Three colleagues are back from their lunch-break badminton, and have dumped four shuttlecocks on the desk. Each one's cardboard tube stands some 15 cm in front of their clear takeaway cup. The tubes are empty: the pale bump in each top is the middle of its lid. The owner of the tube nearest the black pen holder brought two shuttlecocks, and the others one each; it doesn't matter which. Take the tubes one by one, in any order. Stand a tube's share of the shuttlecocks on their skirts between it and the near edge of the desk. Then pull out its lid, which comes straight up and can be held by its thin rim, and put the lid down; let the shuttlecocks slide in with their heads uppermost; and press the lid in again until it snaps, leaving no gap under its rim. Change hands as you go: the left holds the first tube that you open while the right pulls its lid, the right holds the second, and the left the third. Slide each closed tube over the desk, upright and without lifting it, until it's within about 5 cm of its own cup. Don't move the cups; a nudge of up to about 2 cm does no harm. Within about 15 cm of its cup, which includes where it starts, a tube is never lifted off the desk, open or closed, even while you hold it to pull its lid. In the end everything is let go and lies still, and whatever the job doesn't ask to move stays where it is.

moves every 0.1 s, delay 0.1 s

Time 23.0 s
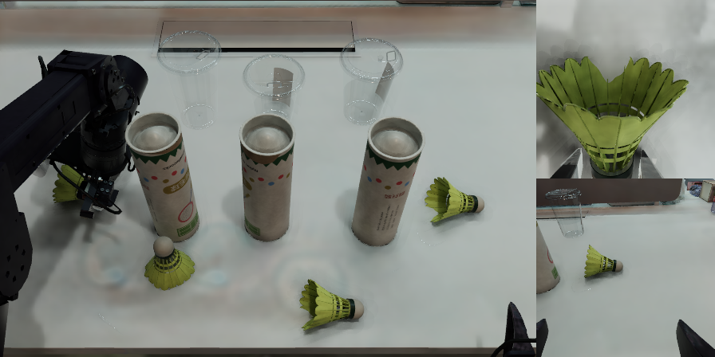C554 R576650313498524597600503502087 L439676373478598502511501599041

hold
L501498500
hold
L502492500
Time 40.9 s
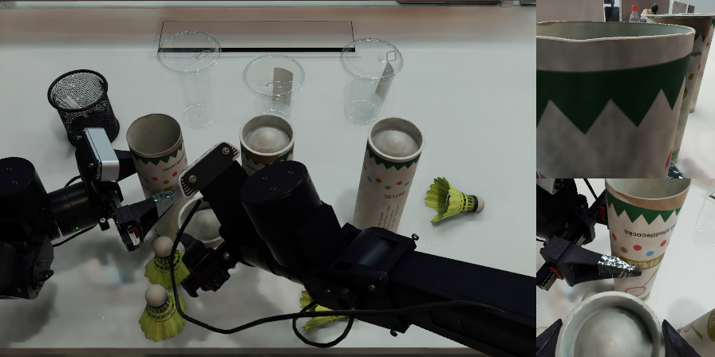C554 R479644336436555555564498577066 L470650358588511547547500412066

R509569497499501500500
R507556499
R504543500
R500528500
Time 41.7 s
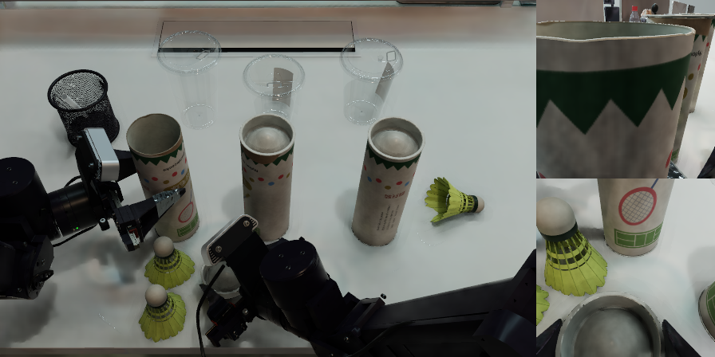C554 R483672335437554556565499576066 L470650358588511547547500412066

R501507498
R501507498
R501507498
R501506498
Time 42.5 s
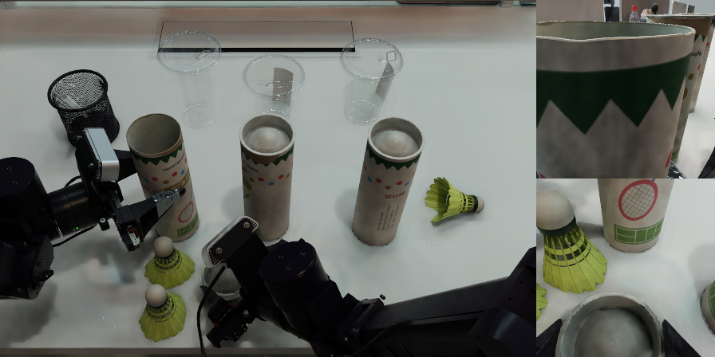C554 R483673335437554555565499576066 L470650358588511547547500412066

hold
hold
hold
R501500500500500500515
R501499500500500500515
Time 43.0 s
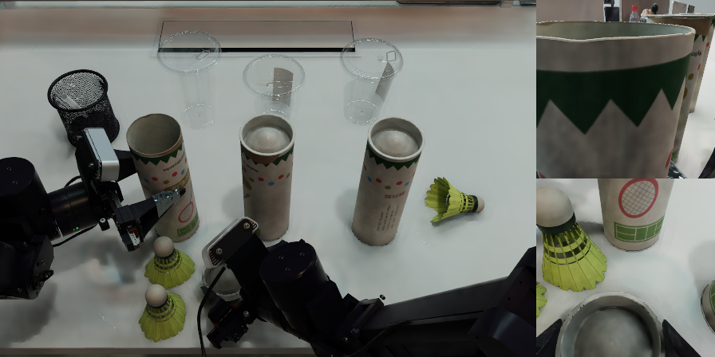C554 R483674335437555555565499576068 L470650358588511547547500412066

R502491498500500500510
R504482496
R497467485501498501500
R489459475500495501500
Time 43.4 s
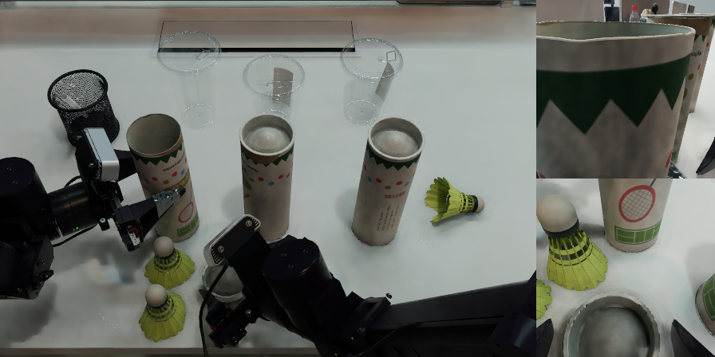C554 R484670333437555555565499576080 L470650358588511547547500412066

R472462464500490500500
R463468460500488500500
R465482469500490500500
R473491481500493500500
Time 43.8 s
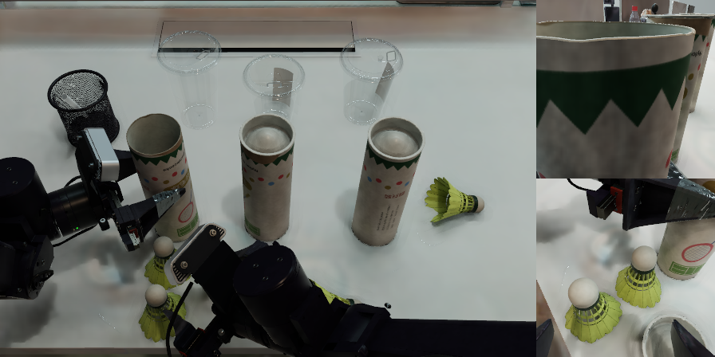C554 R473657320429554546554499584080 L470650358588511547547500412066

R487497494
R496500498
R498498500
R498498500
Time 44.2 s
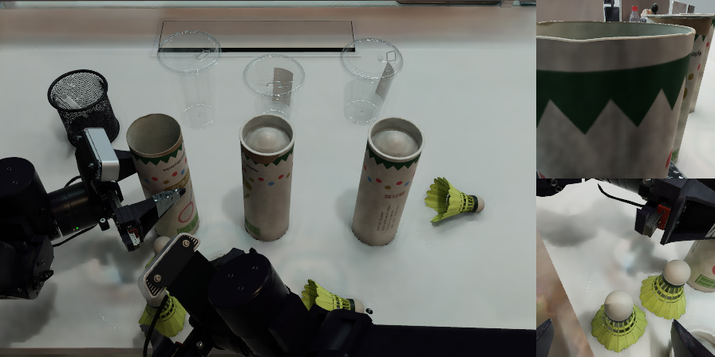C554 R469656317428555543551499586080 L470650358588511547547500412066

R498498500
R499498500
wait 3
R496506504500500500462
R493513508500500500462
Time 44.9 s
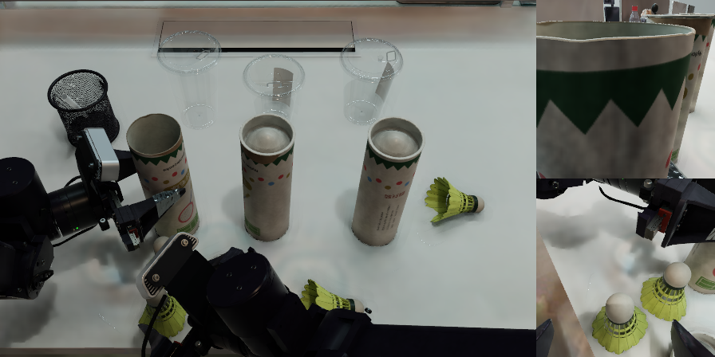C554 R468656317428554543551499586073 L470650358588511547547500412066

R490519510500500500475
R487518511501500501493
R487512510
R489508509
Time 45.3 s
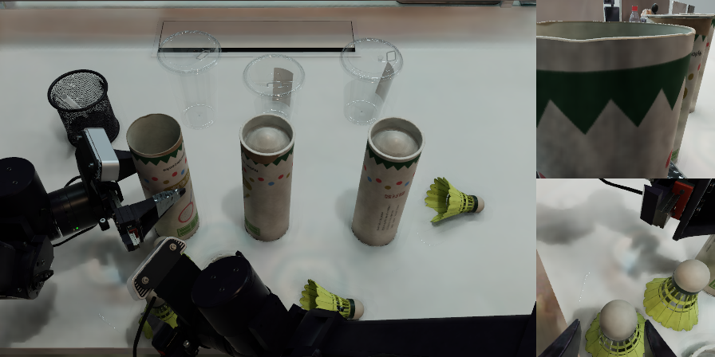C554 R464663320428555543551499586042 L470650358588511547547500412066

R494502505
R498500503
R500498502
R500498501
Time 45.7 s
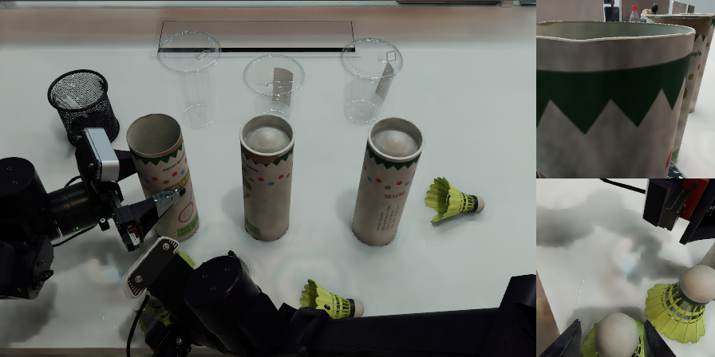C554 R462665321428555543551499586042 L470650358588511547547500412066

hold
hold
hold
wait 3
R500500500500500500460
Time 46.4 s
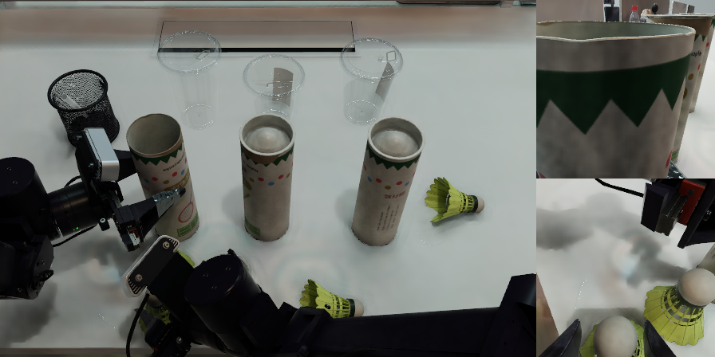C554 R462665321428554543551499586042 L470650358588511547547500412066

R500501500500500500460
R500501500500500500473
R500500500500500500485
R500501500499500499485
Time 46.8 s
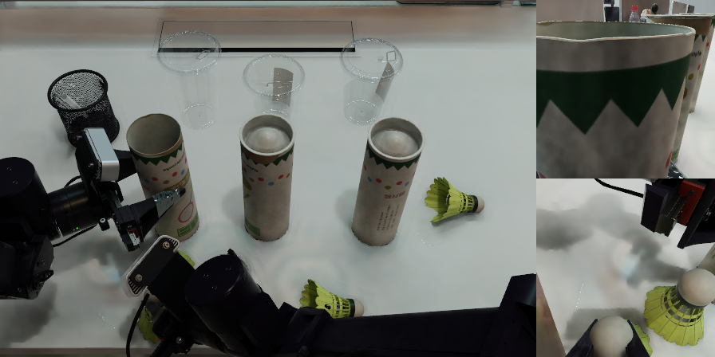C554 R462665321428554543551499586016 L470650358588511547547500412066

R500501500499500499485
R501491501
R502480501498500499490
R506460504495501498490
R508446507492502496490
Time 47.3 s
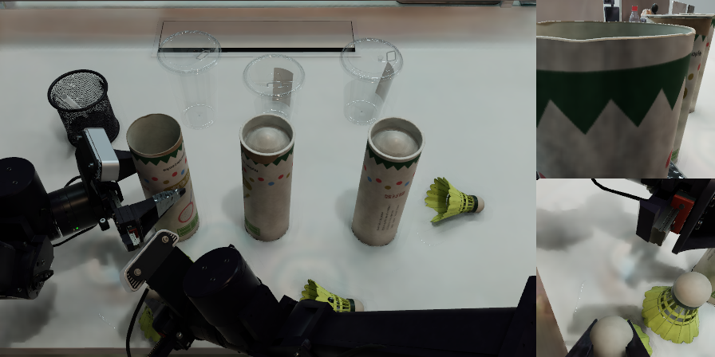C554 R463661322429556542551500586016 L470650358588511547547500412066

R511440510490503495490
R514443510489504495490
R513446513490504497490
R510446517491505499490
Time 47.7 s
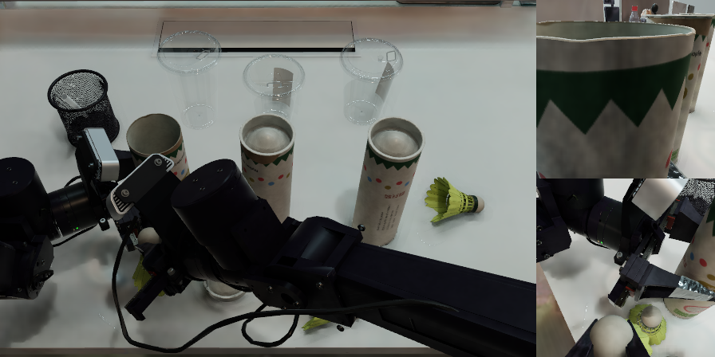C554 R465636327432562539554506584016 L470650358588511547547500412066

R505446523494506502490
R501451528497506503490
R499462537502506502490
R498467545506507501490
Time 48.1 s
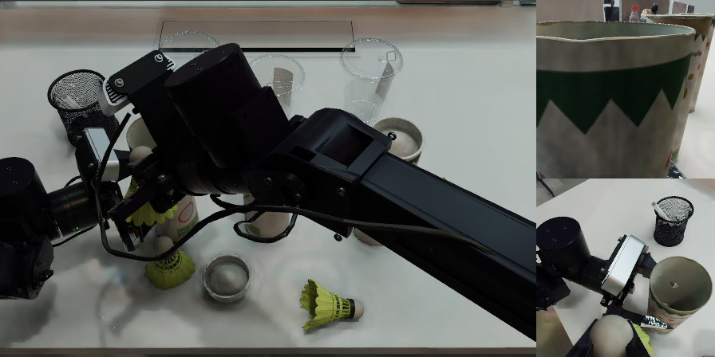C554 R465616336432560542559511580016 L470650358588511547547500412066

R498485549509508498490
R499501548511508496490
R500515532507505495490
R500516516505503497490
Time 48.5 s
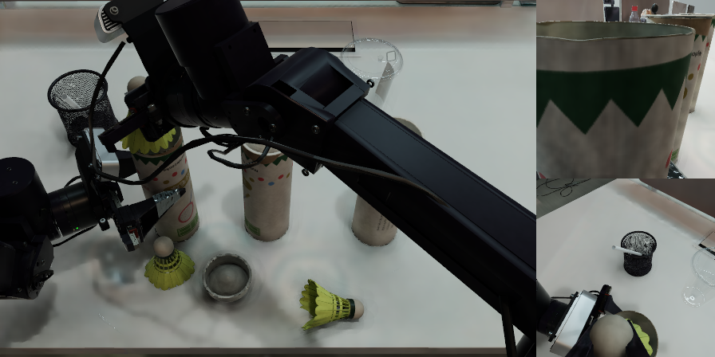C554 R464610356437555554566503575016 L470650358588511547547500412066

R499505505503501500490
R500498502
R501493501
R501494500
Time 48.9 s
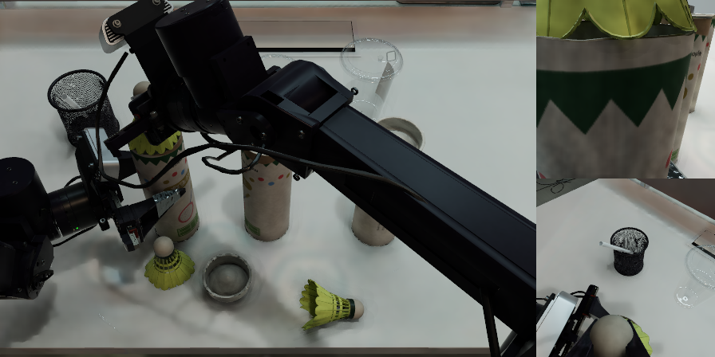C554 R464615359438555556567500574016 L470650358588511547547500412066

R501494500
R501494500
R501494500
R501495500
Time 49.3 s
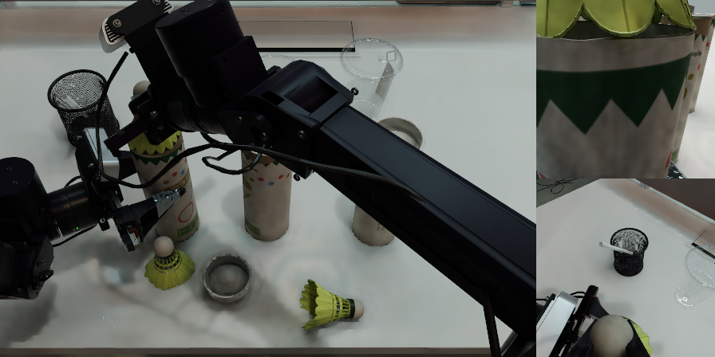C554 R464614359438555556567500574016 L470650358588511547547500412066

R500497500
hold
hold
hold
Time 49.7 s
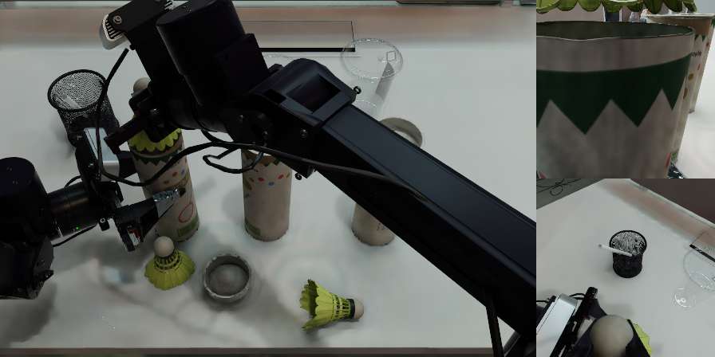C554 R464613359438554557568500574016 L470650358588511547547500412066

hold
R500504500
R500509499
R500517500
R500523500
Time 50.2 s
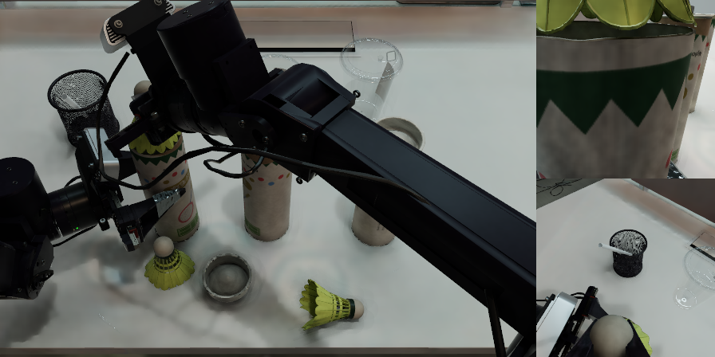C554 R464615359438554557568500574016 L470650358588511547547500412066

R500528501
R500528501
R500517501
R501507501
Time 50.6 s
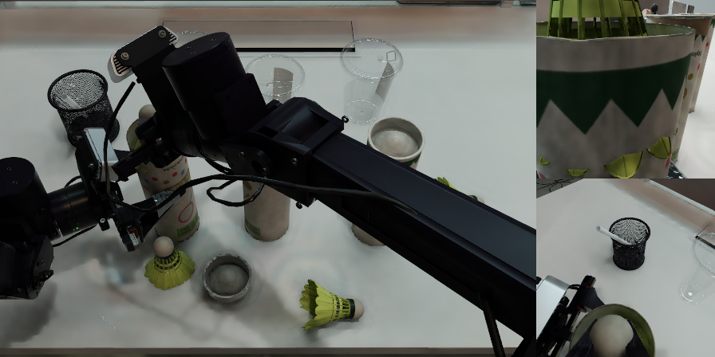C554 R463624359438554557568500574016 L470650358588511547547500412065

hold
R501502500
R501502500
R502502500
R501502500
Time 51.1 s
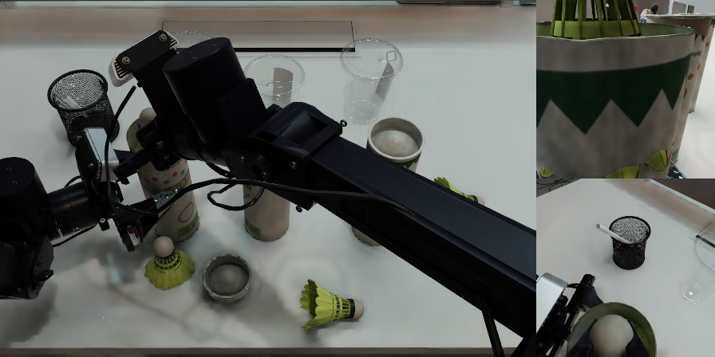C554 R463625359438554557568500574016 L470650358588511547547500412065

hold
hold
hold
R500500500500500500526
R500499500500500500526
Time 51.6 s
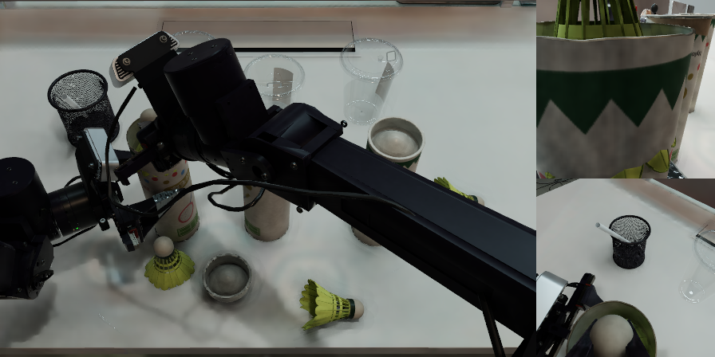C554 R463625359438554557568500574016 L470650358588511547547500412065

R502495498500500500520
R504489496
R512488484500502498500
R518491473500503495500
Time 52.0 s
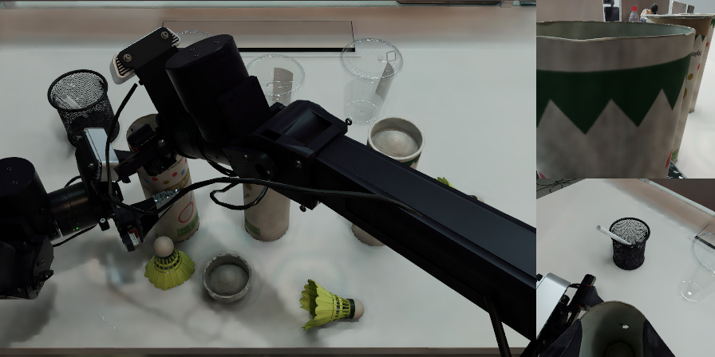C554 R465622357438554557568499574041 L470650358588511547547500412065

R517514464501504494500
R513537460501503494500
R505555466500499497500
R499555473500496502500
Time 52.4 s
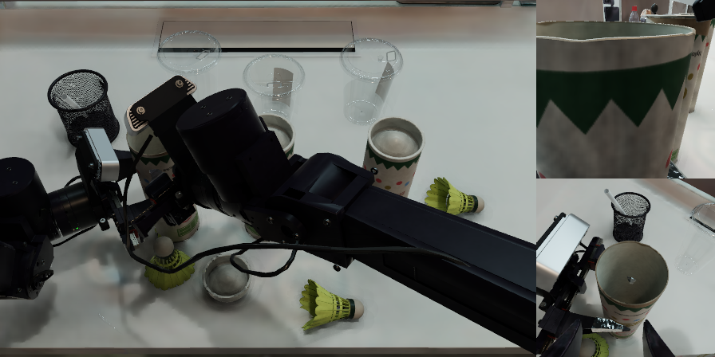C554 R471630343444558559569493572041 L470650358588511547547500412065

R493550481500493506500
R490548486500491507500
R487537493500492506500
R488530497499494504500
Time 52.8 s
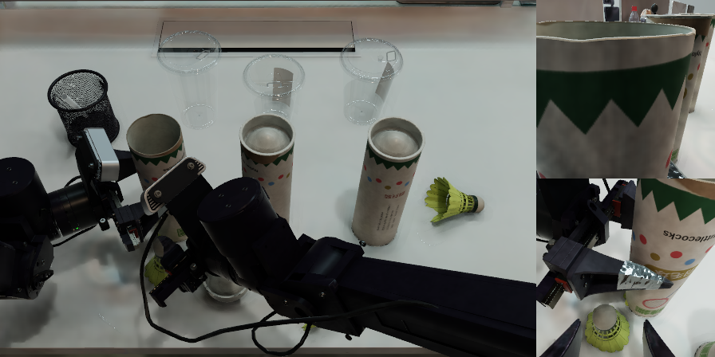C554 R470650336437556554563497577041 L470650358588511547547500412065

R492514500500497503500
R497507501
R499504500
R499505499
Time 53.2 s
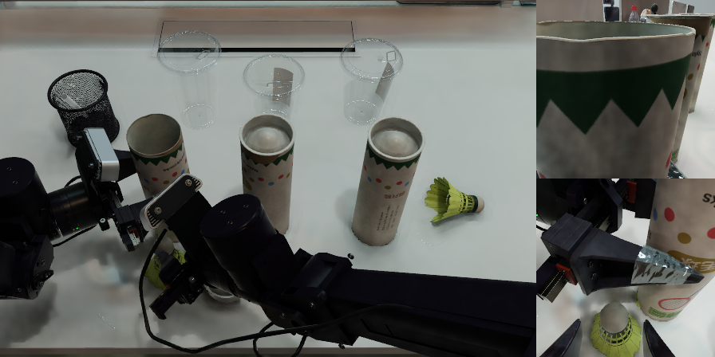C554 R468654336433553552561499579041 L470650358588511547547500412065

R499505499
R500505499
R500504499
R500503499
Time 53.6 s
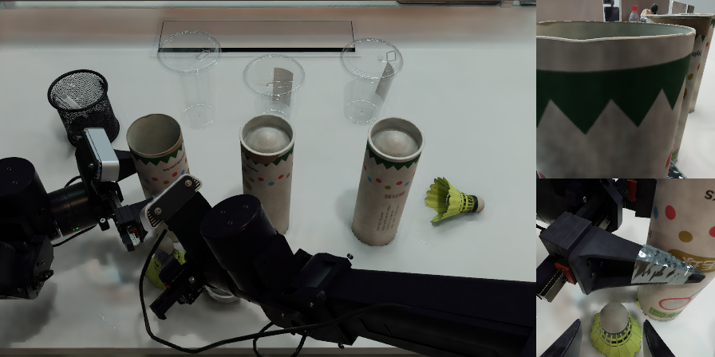C554 R468655336433553551560499580041 L470650358588511547547500412065

R500503499
hold
hold
hold
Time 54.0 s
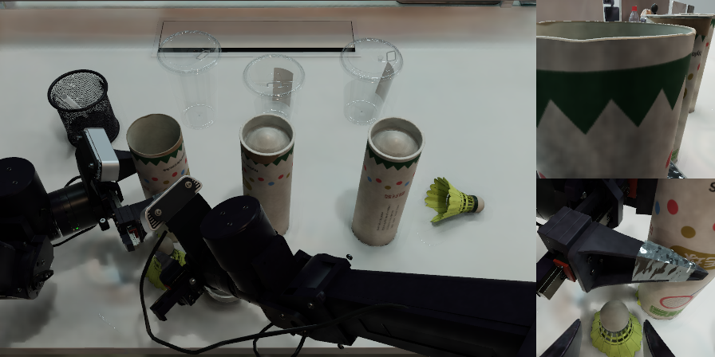C554 R468655336433554551560500580041 L470650358588511547547500412065

hold
R498508501
R495515503
R491519506
R488516509
R488509510
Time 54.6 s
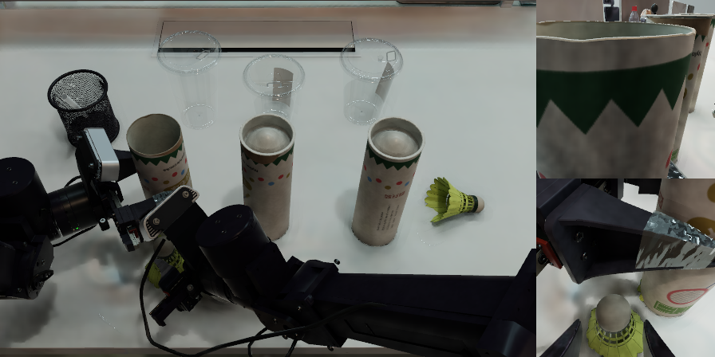C554 R466662337434556550560500580041 L470650358588511547547500412065

R490505509
R494500505
R497497503
R498496502
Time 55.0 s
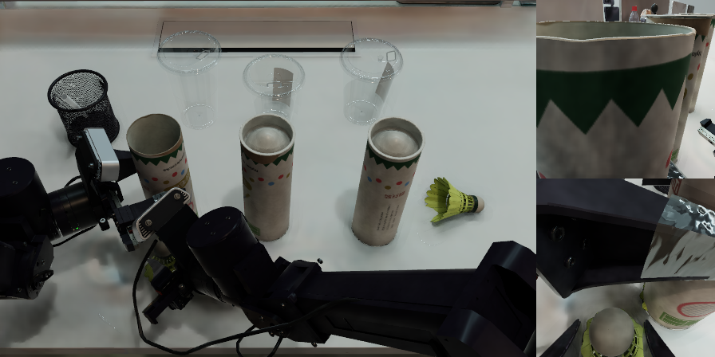C554 R463666339434555550560500580041 L470650358588511547547500412065

R498496502
R498496502
R498496502
R499497501
hold
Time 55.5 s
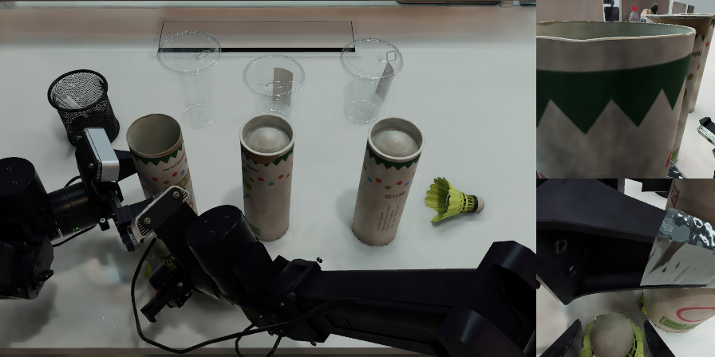C554 R463665339433554551560500580041 L470650358588511547547500412065

hold
hold
R500499500500500500460
R500499500500500500460
R500500500500500500473
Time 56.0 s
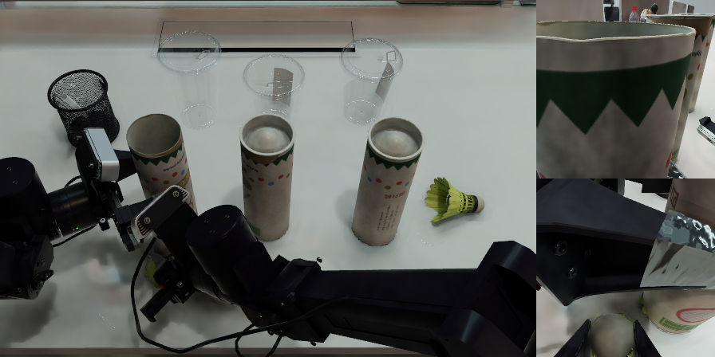C554 R463665339433554551560500580021 L470650358588511547547500412065

R500500500500500500485
R500500500500500500485
R500500500500500500485
R502491498499501500490
R504482496498502499490
R514465493495505496490
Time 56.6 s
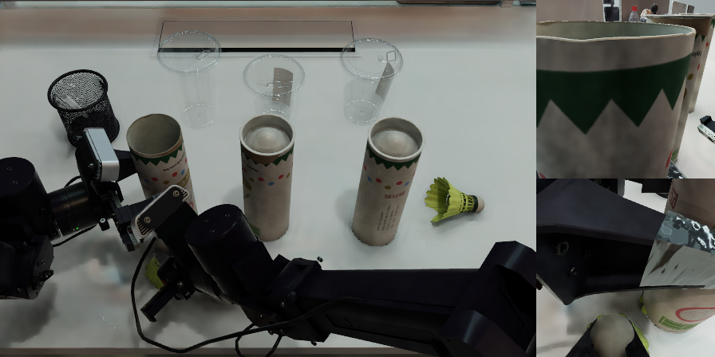C554 R463664339433555551560500580016 L470650358588511547547500412065

R523455491493508494490
R524447493493508492490
R522446496495507490490
R518446500496506490490
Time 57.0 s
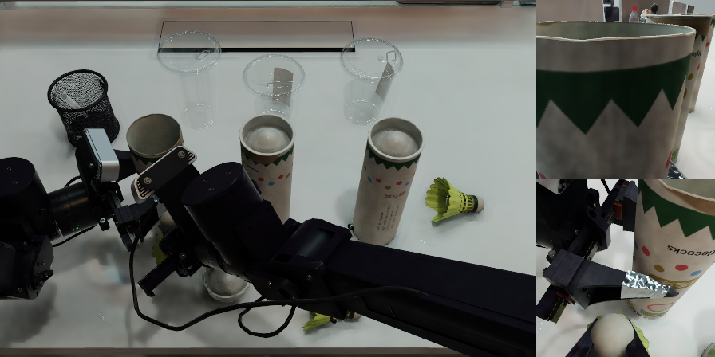C554 R468647337439560552565501576016 L470650358588511547547500412065

R515446503498505491490
R511446508499504494490
R508446512501503496490
R497458525502501500490
